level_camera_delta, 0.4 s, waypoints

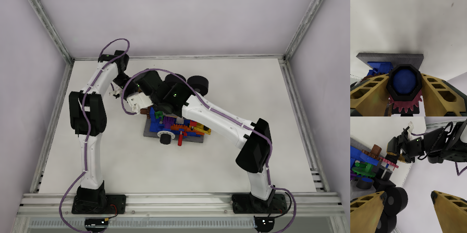R -96 697 519, -27 62 74, -39 -77 50, 81. L -168 880 600, 46 89 -5, 11 -1 99, 50. Camera 966, -2 87 49, 100 2 0

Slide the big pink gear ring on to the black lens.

R500500500500500500501 L510499500500501498459
